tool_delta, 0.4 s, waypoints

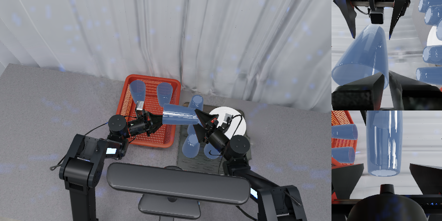R 126 758 403, -63 1 78, 0 -100 1, 81. L 21 798 423, 94 -3 34, 4 100 -3, 6. Camera 1048, 2 87 50, 100 -2 0

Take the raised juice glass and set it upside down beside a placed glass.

R504502512500499499502 L500494501501500503494
